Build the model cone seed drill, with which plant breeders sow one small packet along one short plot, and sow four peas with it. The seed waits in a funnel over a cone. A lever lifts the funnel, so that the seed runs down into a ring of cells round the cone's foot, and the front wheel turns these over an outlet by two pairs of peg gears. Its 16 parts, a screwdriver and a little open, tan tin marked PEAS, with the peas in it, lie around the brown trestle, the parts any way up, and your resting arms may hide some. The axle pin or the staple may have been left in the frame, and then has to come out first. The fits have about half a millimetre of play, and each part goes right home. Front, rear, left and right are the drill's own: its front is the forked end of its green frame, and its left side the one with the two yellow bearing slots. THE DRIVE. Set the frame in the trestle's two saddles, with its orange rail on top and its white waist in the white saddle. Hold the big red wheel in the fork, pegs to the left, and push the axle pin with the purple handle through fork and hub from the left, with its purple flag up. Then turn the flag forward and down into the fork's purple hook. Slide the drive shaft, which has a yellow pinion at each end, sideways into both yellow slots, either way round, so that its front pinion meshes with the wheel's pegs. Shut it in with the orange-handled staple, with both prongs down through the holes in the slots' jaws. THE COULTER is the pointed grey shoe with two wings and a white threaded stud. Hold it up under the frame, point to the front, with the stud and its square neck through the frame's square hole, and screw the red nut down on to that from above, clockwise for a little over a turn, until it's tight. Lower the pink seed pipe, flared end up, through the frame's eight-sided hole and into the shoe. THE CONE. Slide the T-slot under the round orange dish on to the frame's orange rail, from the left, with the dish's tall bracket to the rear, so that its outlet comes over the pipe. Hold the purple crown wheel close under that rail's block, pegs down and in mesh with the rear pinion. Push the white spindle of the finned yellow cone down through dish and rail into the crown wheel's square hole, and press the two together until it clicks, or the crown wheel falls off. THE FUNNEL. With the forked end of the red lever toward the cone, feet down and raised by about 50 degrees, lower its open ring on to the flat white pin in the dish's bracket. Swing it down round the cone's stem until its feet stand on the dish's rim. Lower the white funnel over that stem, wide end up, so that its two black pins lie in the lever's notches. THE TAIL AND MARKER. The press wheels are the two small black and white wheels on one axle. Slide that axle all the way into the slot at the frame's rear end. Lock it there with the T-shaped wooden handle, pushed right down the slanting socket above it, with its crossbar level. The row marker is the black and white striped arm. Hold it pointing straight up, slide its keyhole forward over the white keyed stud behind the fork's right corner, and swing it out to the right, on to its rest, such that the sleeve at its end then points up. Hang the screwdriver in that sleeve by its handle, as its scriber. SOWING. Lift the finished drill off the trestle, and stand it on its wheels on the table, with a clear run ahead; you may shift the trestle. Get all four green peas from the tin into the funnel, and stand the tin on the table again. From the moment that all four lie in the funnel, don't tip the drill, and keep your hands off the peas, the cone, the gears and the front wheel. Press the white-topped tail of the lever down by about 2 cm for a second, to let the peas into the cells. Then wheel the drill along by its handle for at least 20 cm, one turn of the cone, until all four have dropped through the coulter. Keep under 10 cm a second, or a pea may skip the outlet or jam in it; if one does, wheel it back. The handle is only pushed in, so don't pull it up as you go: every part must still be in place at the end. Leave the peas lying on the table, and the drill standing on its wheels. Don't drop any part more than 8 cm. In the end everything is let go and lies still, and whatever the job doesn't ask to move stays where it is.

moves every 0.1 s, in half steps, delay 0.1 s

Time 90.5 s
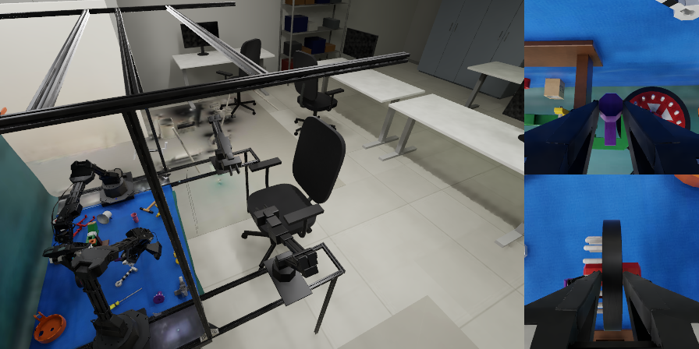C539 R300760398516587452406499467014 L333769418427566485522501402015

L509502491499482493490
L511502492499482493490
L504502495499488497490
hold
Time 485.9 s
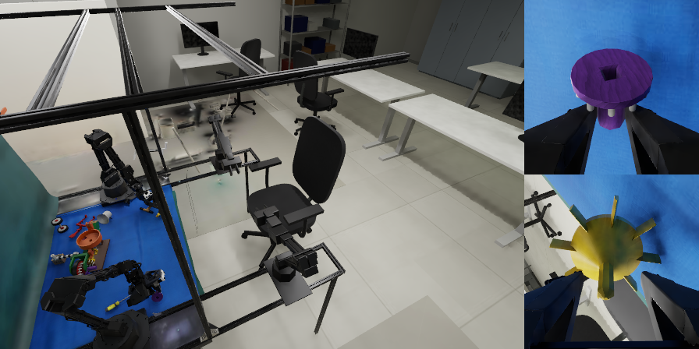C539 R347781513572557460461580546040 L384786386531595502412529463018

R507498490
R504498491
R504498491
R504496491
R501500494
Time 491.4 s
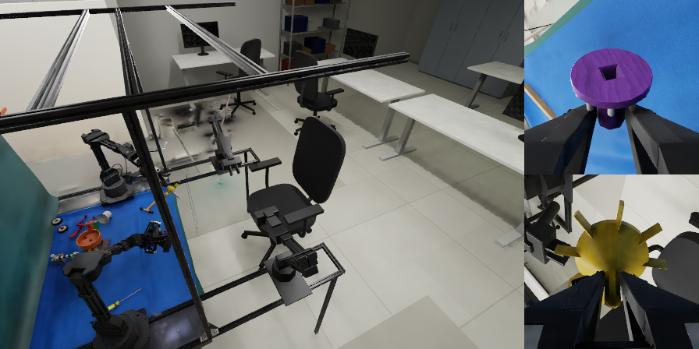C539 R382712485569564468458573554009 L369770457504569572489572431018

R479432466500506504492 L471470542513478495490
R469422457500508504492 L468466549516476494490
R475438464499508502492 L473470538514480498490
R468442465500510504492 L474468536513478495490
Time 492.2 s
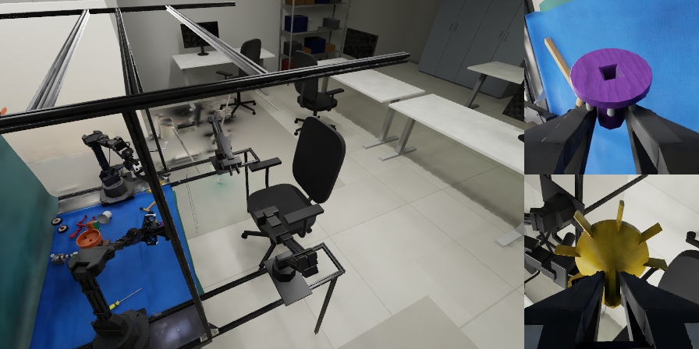C539 R371697474560571464457567561009 L362765467492561579508579440018

R449454467504512506492 L469466534516478494490
R438450462503514508492 L462464538518476495490
R453460469502512505492 L471468528515482496490
R447466471504512506492 L469466528516482494490
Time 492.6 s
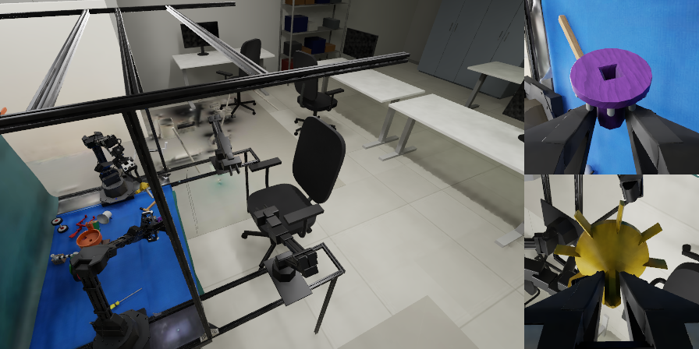C539 R361691466553576462459562566009 L357763472484556581519583447018

R441470470505514509492 L466466530516480494490
R428470464506518510492 L461462535518476495490
R447476471504514506492 L469466528515482496490
R446482474506514507492 L468466525516480494490
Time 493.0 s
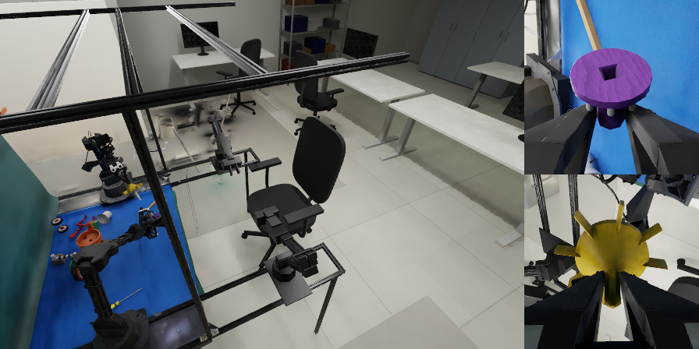C539 R352689461545580461460557572009 L353761476478552582527585454018

R439486474506516510492 L466464526519478493490
R427490468510520511492 L460460530520476494490
R446488474506514507492 L470464521515482496490
R445496476506514507492 L468464520515482496490
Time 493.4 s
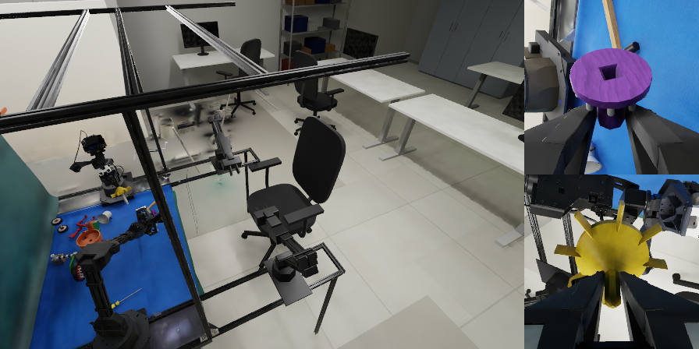C539 R342689456536585462464550578009 L348759479470548583535586463018

R441502475509516509492 L463462522518478495490
R434506471511518510492 L458460524520476494490
R426514465513522510492 L456460523521474492490
R427520468515522511492 L457460522523474493490
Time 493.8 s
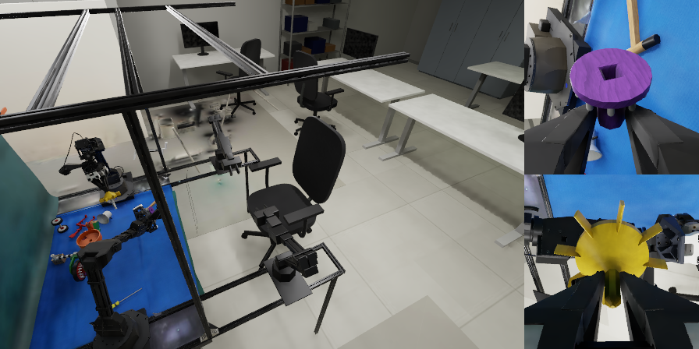C539 R331692451527590465468542585009 L343757482462544582543586474018

R432522470515520511492 L456460519520474494490
R435526474515518509492 L457462517520474494490
R435532474515520509492 L457460515522474495490
R435534474515520509492 L456460514522474495490
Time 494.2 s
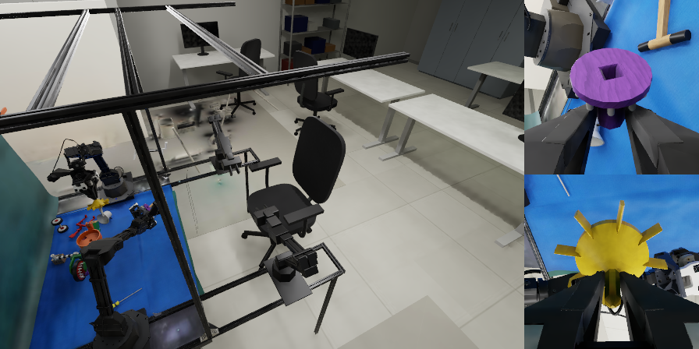C539 R318699444516595474477529593009 L336755485451538578551586491018

R439538475516518508492 L456460513522474495490
R442542477518518509492 L457462511523474493490
R440544478518518509492 L458462509522474495490
R461528488513512506492 L470464508516484499490
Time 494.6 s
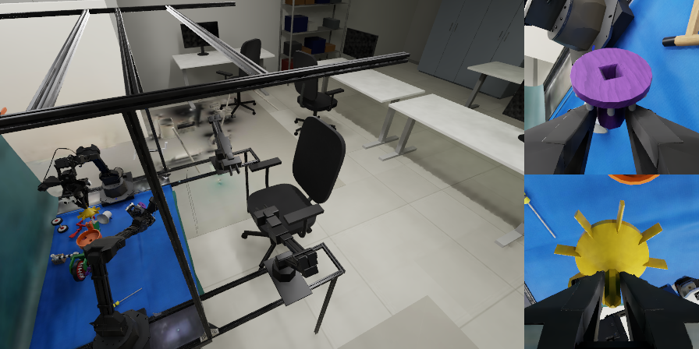C539 R307709439508598484486517597009 L330754486441533574555583507018

R461530488511512505492 L471462506517482497490
R459540488514514507492 L465464503520480496490
R451552486518516509492 L461464504522476495490
R451560488520514509492 L453464502525470494490
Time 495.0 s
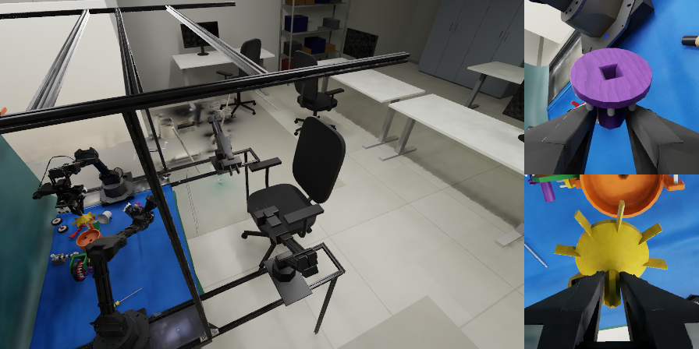C539 R301715437504599491491510599009 L327754486435531570557581517018

R458560491518512509492 L447462499528466493490
R477536498513508506492 L449464496529464494490
R491512500505504503492 L448464493529462494490
R498496504 L450466490529462494490
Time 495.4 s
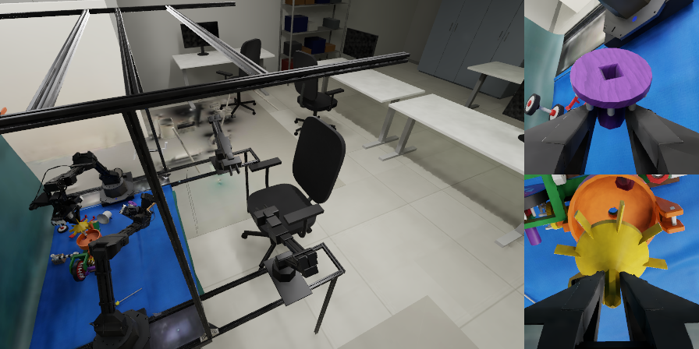C539 R295725434500600500497500600009 L319753486424527559556574538018

R498490504 L451466486531462495490
R500490504 L453468482530462497490
R500490504 L456472481530462497490
R501490503 L457472478530462497490
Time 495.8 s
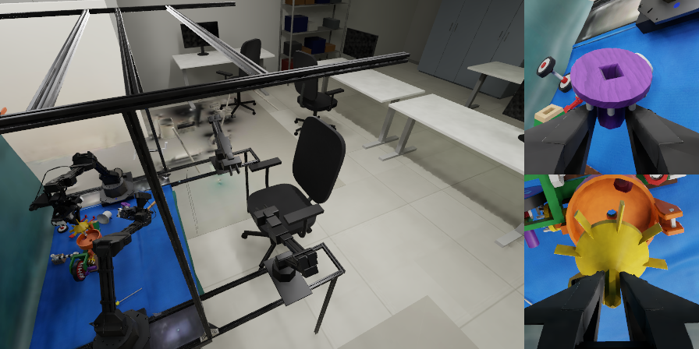C539 R295726435500600502497498600009 L311754482412523542547562563018

R501490503 L462474478529464498490
R501490503 L464474474529462498490
R500490500 L465476470529462498490
R500492500 L471478468529462500490
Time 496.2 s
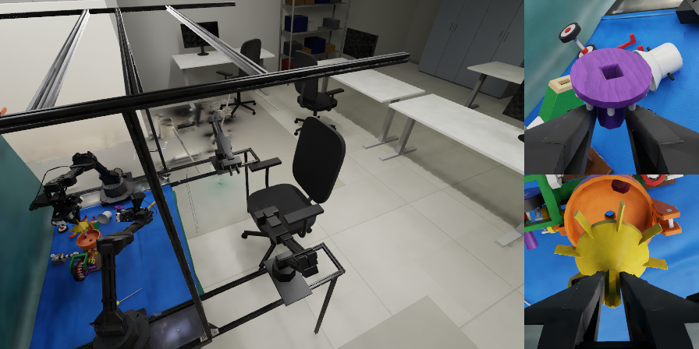C539 R294726435499600502497498600009 L306755478406522527535552578018

R500494500 L473480468528462502490
R502496501 L477482465528462502490
R501496503 L479484466528462502490
R501496503 L482486463528460502490
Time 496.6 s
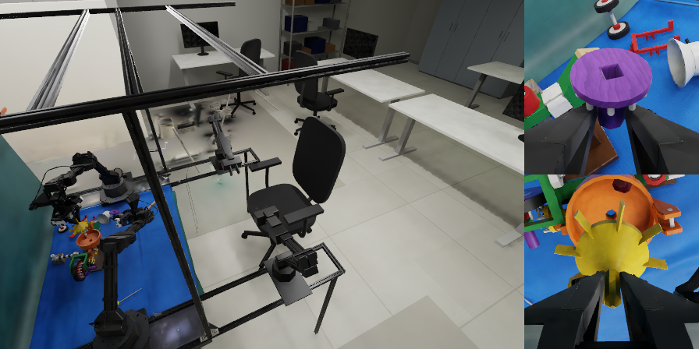C539 R294725435499600501498499600009 L303758472403522508516539591018

R502496501 L485488462525460503490
R502496501 L487488461524460505490
R501496503 L492490461524460505490
L496490461524460505490
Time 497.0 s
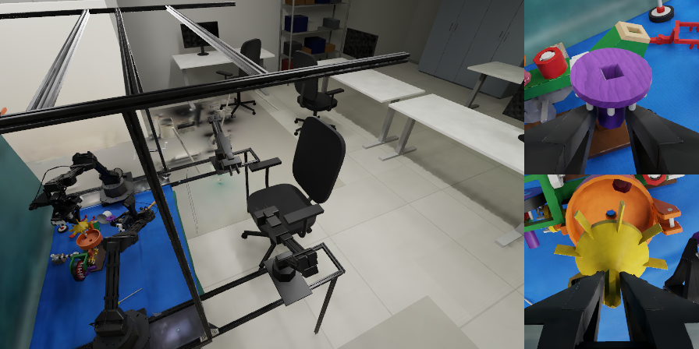C539 R294725435500600501498499600009 L302763464404523484490525596018

L500492458522460506490
L504494458521458508490
L506494459521458508490
L512498459519458507490
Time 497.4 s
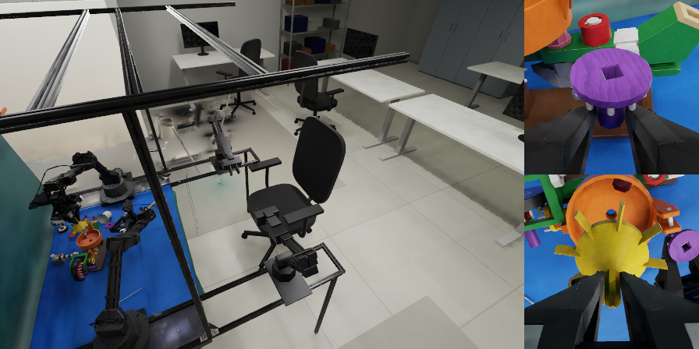C539 R294725435500600501498499600009 L304767456410524464466514593018

L514498460518458509490
L513498462518460509490
L508498464516464508490
L502490477511476505490
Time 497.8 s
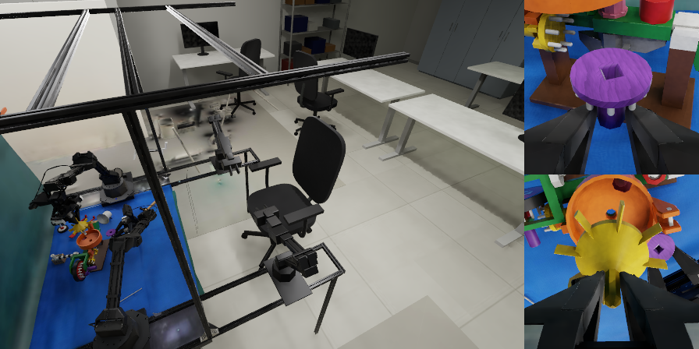C539 R294725435500600501497499600009 L307772450419525447447506584018

L491488482509484504490
L484486486509490504490
L482486487507490503490
L481486489505492503490
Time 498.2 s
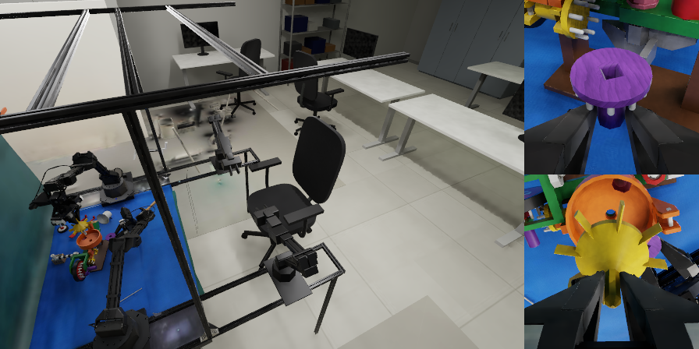C539 R294725435500600501497499600009 L307775447425528440438501579018

L484480488503496504490
L484474488
L484470488
L483464490
